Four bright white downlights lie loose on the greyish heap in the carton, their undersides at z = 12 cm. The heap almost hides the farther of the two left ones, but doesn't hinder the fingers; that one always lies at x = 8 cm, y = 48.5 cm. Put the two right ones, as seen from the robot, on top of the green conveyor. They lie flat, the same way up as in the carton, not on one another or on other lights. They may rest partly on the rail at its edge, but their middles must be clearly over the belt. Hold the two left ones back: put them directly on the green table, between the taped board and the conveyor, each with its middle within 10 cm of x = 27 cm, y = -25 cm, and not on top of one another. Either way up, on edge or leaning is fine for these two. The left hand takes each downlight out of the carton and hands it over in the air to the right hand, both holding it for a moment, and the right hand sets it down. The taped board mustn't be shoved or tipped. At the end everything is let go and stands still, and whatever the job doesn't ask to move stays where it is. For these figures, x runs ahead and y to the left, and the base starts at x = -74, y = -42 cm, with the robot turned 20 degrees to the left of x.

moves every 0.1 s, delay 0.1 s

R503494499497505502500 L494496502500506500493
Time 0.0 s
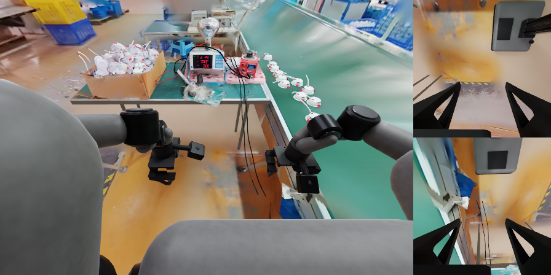C546 R558619320498600499400498505089e617559258 L469615323501600502498502400090e412528269

R508488500493511503500 L489491503500513500493
R512484501491515504500 L483488504500517501500
R514483502491516504500e507453501 L479487505500518502500
R514482501491517504500e505451501 L479486505500518502500e502476482
R516480503491517503500 L479485506500518501500e503478484
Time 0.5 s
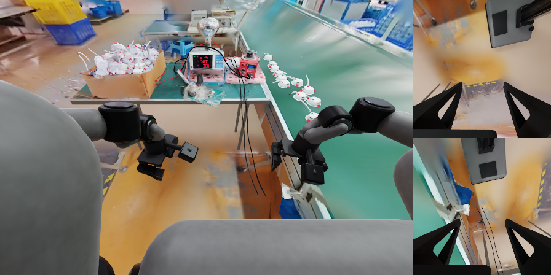C546 R560612318486598484404491528089e619548258 L463611324502600500469501405082e411522262

R515481503491517504500 L480483508501518501500
R514483501491517505500 L481484507501518501500
R514483501491516504500 L480486505500519502500
R514484501490516504500 L479486505500519502500
R513483501490517504500 L480486506501518502500
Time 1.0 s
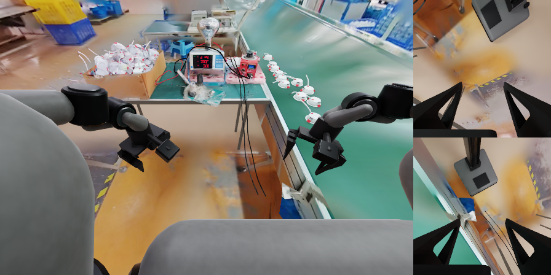C546 R565602318470592474417488554089e619532256 L455604327503600500438502421082e411515257

R514483500490517504500 L480486505500518502500
R514482500490517504500 L480486504500519502500
R513482501490517504500 L480486505500519502500
R513482501490516504500 L480487505500518501500
R514483500490516504500 L481487505500518501500
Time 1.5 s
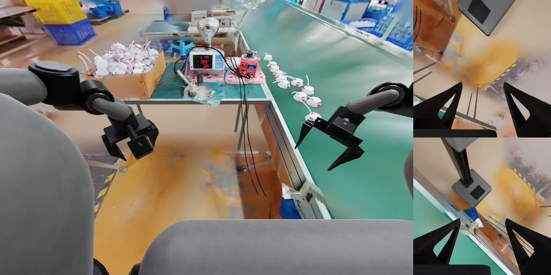C546 R569592317452582469436492577089e617522254 L446597330502600500416502446082e411514256

R514486499490515503500 L483489504500517501500
R514487500491513502500 L487491504500516501500
R509492500495507500500 L494496502500509500500
R506498500498503499500 L499500501500503500500
R503501499 L501502499
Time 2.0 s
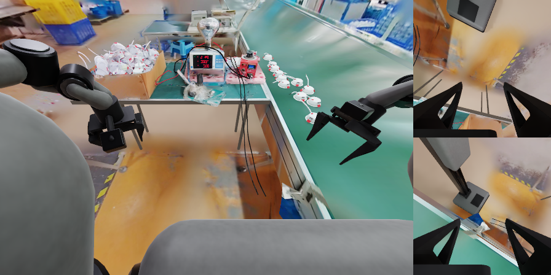C546 R573587318443576469450498587089e616516252 L440593332501600500407501462082e411514257

R503502499
R503501499
R503501499
R502501499
hold
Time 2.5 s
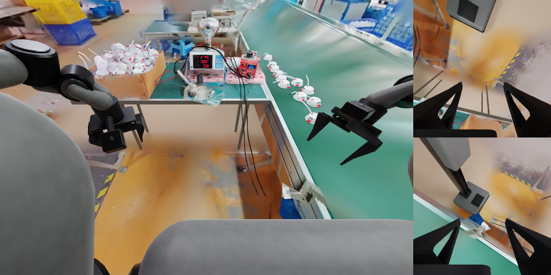C546 R573587317443576469450498587089e616516252 L440593332501600500407501463082e411514258

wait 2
B505501500
B510502500
B514503500
B517505499
B518505499
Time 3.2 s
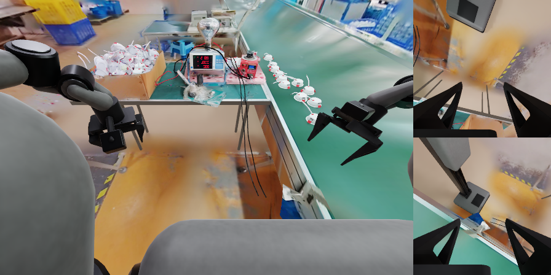C546 R573587318443576469451499587089e615516253 L440593333501600500407501463082e411514259

B518506500
B519506500
B519506500
B519506500
B518505500
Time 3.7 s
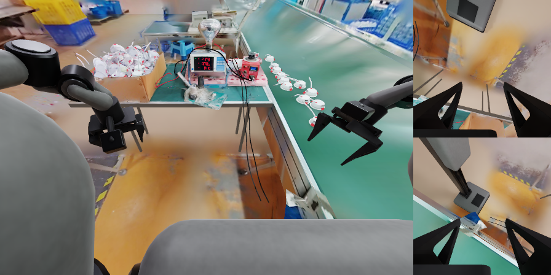C546 R576586317443576468450499587089e619515252 L443592331501600500407501463082e415513257

B518505500
B518505500
B518506500
B518506500
B518506500
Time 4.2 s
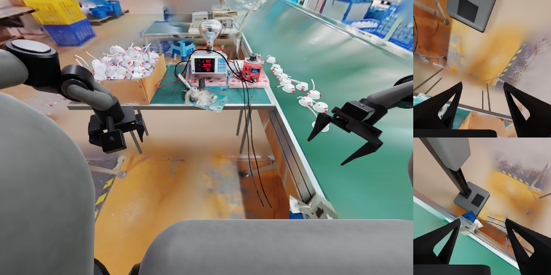C546 R574584316444576467448499586089e619512252 L441590327501600500408501460082e415511252

B518506500
B518505500
B519505500
B519505500
B519506500
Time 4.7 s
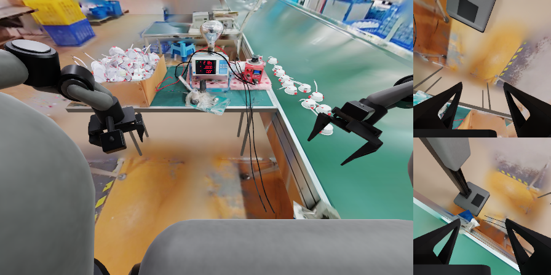C547 R575586317443576469451499587089e618514252 L442592332501600500407501463082e413513258

B518506500
B518506500
B518506500
B518505500
B518505500
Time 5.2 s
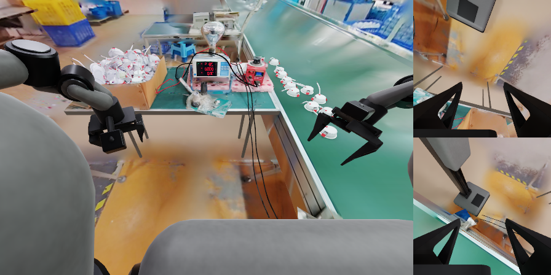C546 R574584321444576466447499585089e619513258 L440591330501600500409501459082e415511254

B518505500
B519506500
B519506500
B519506500
B519506500
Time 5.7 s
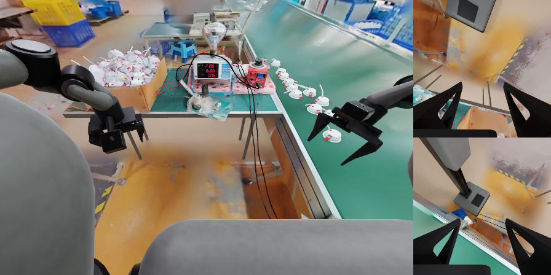C546 R572587318444576468449499586089e616516254 L439593330501600500408501461082e412514255

B518506500
B518506500
B518505500
B518505500
B518505500
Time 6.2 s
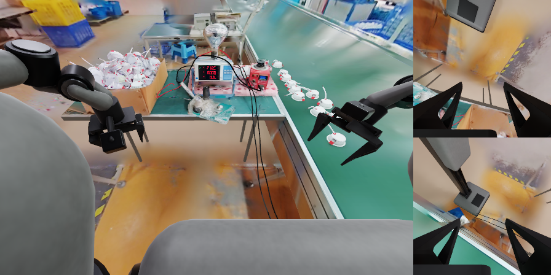C545 R576583323444576467449499586089e620512259 L442590335501600500408501461082e415510260

B518506500
B518506500
B518506500
B519506500
B519505500
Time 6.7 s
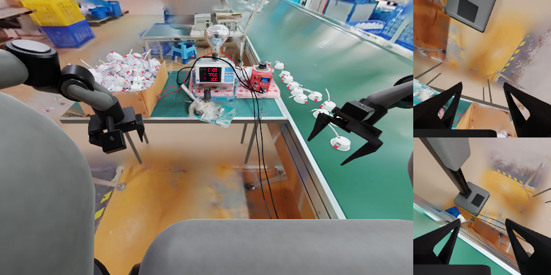C545 R573583319443576469451499587089e616511254 L440589333501600500407501463082e412510259

B519505500
B518505500
B518506500
B518506500
B518506500
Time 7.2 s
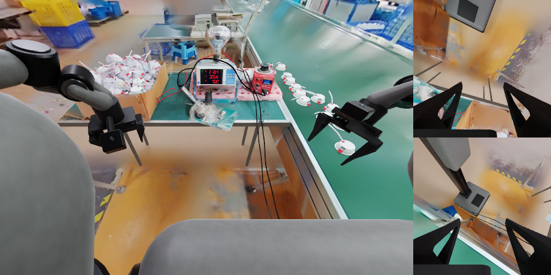C545 R574583319443576468450499586089e618511254 L441589332501600500407501462082e413510258

B518506500
B518505500
B518505500
B519505500
B519506500
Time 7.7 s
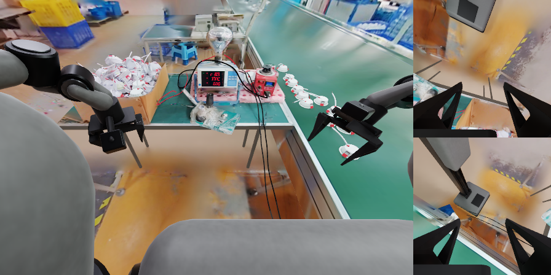C546 R574585320443576468450499587089e617513255 L441591333501600500407501463082e413511259

B519506500
B519506500
B518506500
B518505500
B518505500
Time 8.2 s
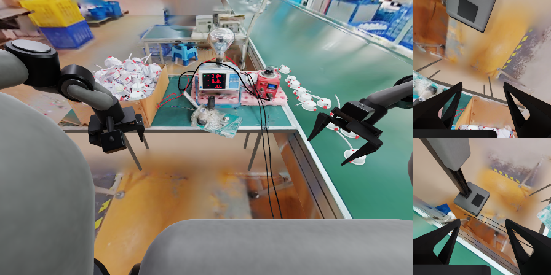C546 R576583320443576468450499586089e620512255 L443589332501600500407501462082e415510258

B518505500
B518506500
B518506500
B518506500
B518506500
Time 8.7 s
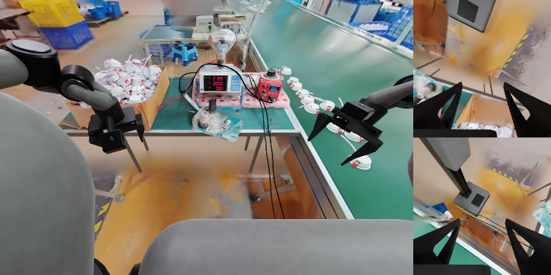C545 R575588320444576468449499586089e619517256 L442594332501600500408501462082e414515257

B519505500
B519505500
B519505500
B518506500
B518506500
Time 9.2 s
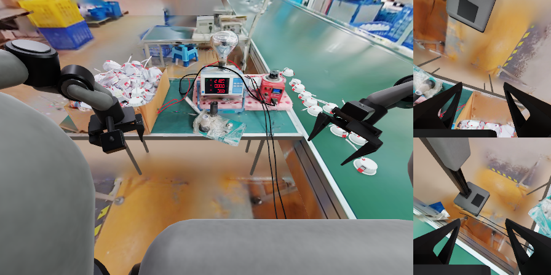C546 R575586319443576468450499587089e618515254 L442593332501600500407501463082e414513258

B518506500
B518506500
B518505500
B518505500
B518505500
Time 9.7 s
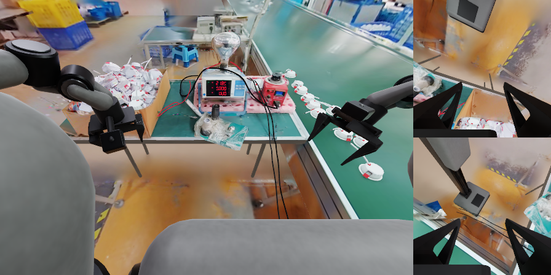C546 R574585318444576468449499586089e618514254 L441591330501600500408501461082e413512256

B519506500
B519506500
B519506500
B519506500
B518505500
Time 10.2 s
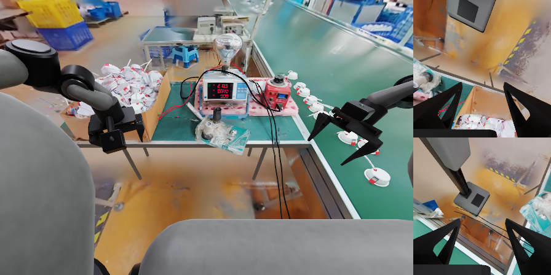C546 R573586320444576468449499586089e618514256 L440592331501600500408501461082e413513257

B518505500
B518505500
B518506500
B518506500
B518506500
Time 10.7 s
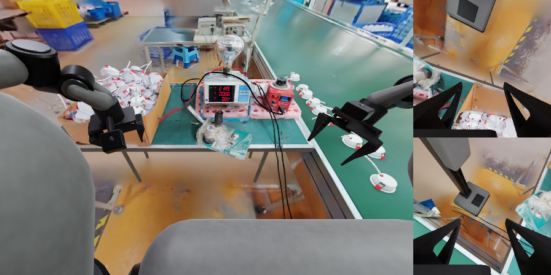C546 R573586317443576468450499586089e616514253 L440592330501600500407501462082e412512256

B518506500
B518505500
B519505500
B519505500
B519506500
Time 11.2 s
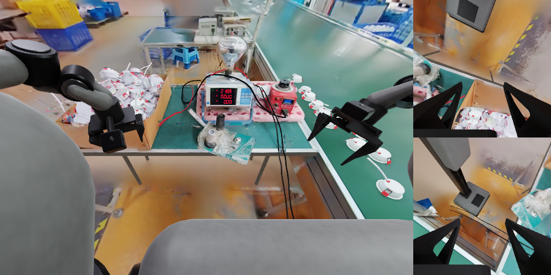C546 R574584321444576468449499586089e618513257 L441590333501600500408501462082e414511258

B518506500
B518506500
B518506500
B518505500
B518505499
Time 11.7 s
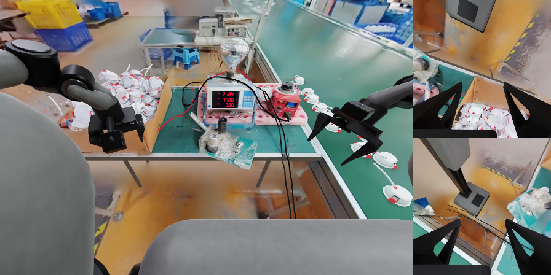C546 R578588319443576468450499586089e622516255 L445594332501600500407501462082e417515258

B518505499
B518506500
B519506500
B519506500
B519506500
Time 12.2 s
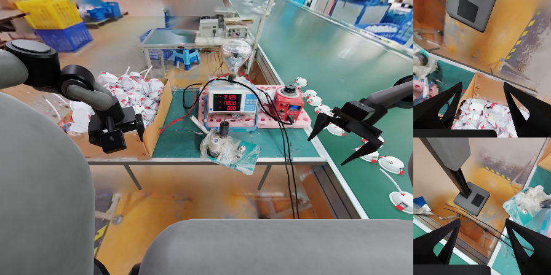C546 R578585322444576467449499586089e622514258 L444591333501600500408501461082e417512259

B518506500
B518505500
B518505500
B518505500
B518506500
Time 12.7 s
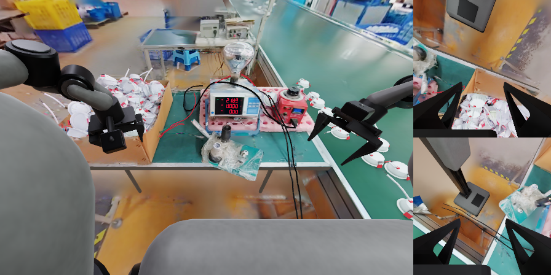C546 R574583320443576468449499586089e617512255 L440590332501600500408501462082e413510258

B518506500
B518506500
B519506500
B519505500
B519505500
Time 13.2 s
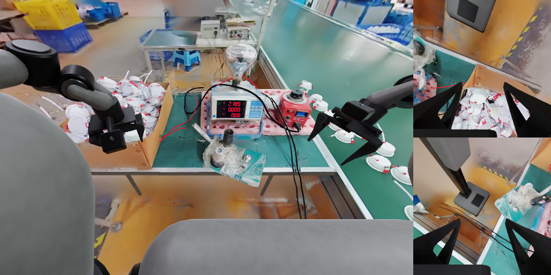C546 R578583321444576467449499586089e622511257 L444589332501600500408501461082e418510257

B518505500
B518506500
B518506500
B518506500
B519506500
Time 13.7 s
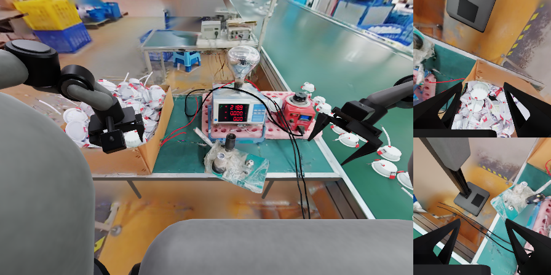C546 R575584320444576467449499586089e619512256 L441590331501600500408501461082e414511256

B519505500
B519505500
B518505500
B518506500
B518506500
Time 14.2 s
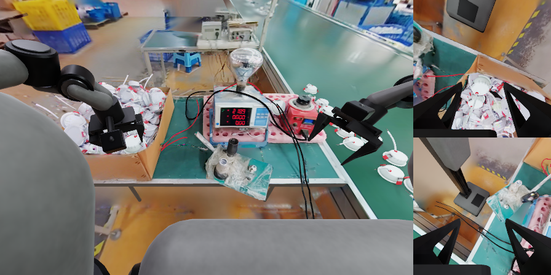C546 R575583320443576468449499586089e619512255 L442589332501600500408501462082e414510257

B518506500
B518506500
B518506500
B518505500
B518505500
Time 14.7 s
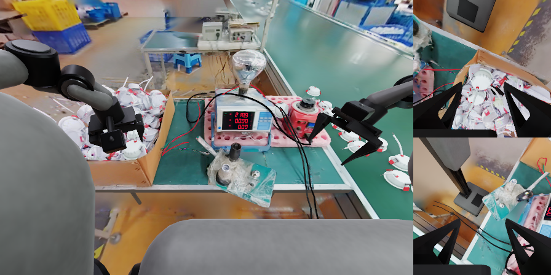C546 R575585323444576468449499586089e619514259 L442591335501600500408501461082e415512260

B519505500
B519506500
B519506500
B518506500
B513504500
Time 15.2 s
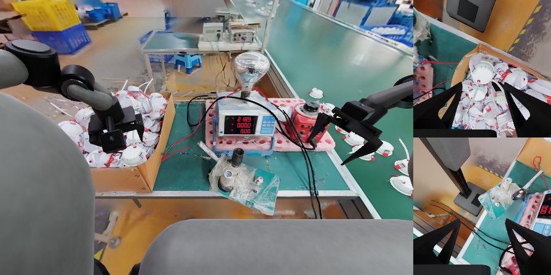C546 R576585319444576467449499586089e621513254 L443591331501600500408501461082e416512255

B508503500
hold
hold
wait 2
R499501501500501501500 L500509500
R498501502500503502500 L500518500
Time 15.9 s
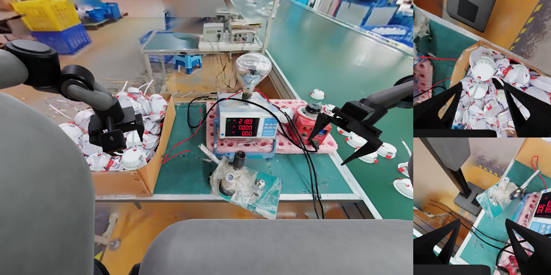C545 R576583316443576468449499586089e620512251 L442590328500600501407501462082e415511254

R495501502500505505500 L501526499
R494501503500507506500 L501530499
R495501504500507506500 L501528498
R495501504500507506500 L501524498
R494502504500507506500 L501517499
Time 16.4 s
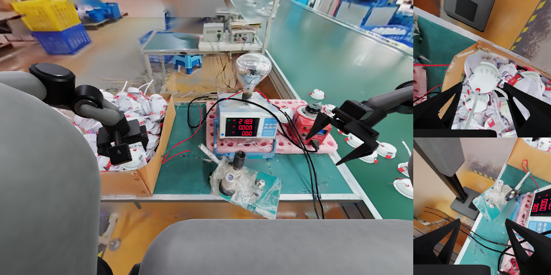C545 R574584317434570473459496591089e619512251 L443602328500600500407501463082e414515257

R494502503500507506500 L501514499
R494501503500507506500 L501508500500500500463
R494501503500507506500 L500504500500500500463
R493501503500507507500 L500502500500499500478
R493501502500506507500 L500502500500499500478
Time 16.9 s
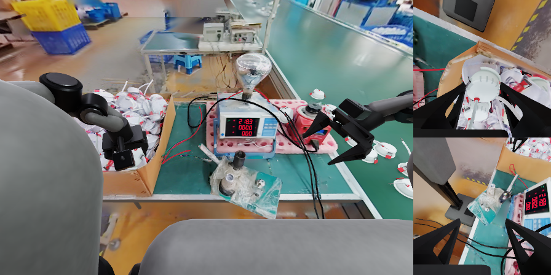C545 R571584318426564480469494595089e619512251 L443605328501600500407501463068e414516258

R493502502500506506500 L500502500499500500478
R493501503500507506500
R493501503500507506500 L500489499
R493501502500507507500 L501477499
R492500502500506507500 L501466500500503501490
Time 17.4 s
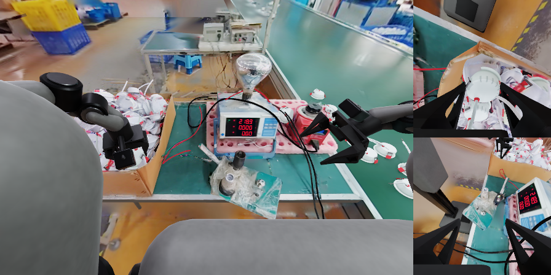C545 R569585320418556489482492598089e619512250 L444604328501600499407501462068e414516258

R492501502500506506500 L500461502502506501490
R492500503500506506500 L503459504502507501490
R492500502500507507500 L506461502501507501490
R492501502500507507500 L513465503501508500490
R492501502500506507500 L520469503501509500490
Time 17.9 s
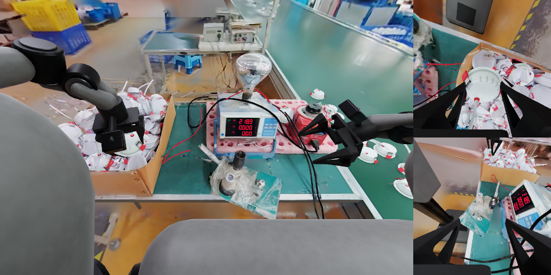C545 R566586321412547499495492600089e619513250 L447586328501600499404501473068e416511257

R492500503500506507500 L529480504501509501490
R492500503500507507500 L533488505501509501490
R492500502500507507500 L538495503501509500490
R492500502500506507500 L537498503501508500490
R492500503500506507500 L536498503501507500490
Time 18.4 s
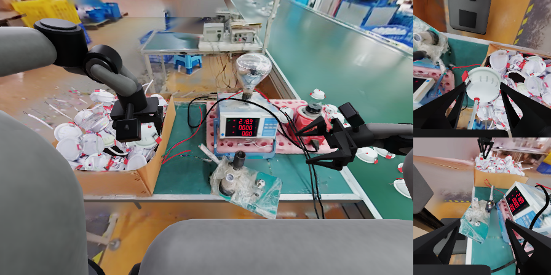C545 R564586322408538509507493600089e620514250 L463581329501600499401501488068e418512262

R491500503500507507500 L536499503500507501490
R491500502500507507500 L537500502500507501490
R491499502500507507500 L538500503501508500490
R492499503500507507500 L537499502500508500490
R491499503500506507500 L535499502500507500490
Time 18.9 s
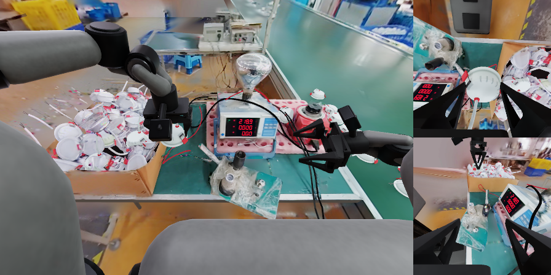C545 R561586324406529520519495598089e620516250 L481582330501600499400501500068e421515272

R491500503500507507500 L536499503501507500490
R491499503501507508500 L536500503501507501490
R492499503500507507500 L536500503500507501490e521498523
R492499503500507507500 L535500503500507501490e523495522
R492498503500506507500 L537497505502507500490
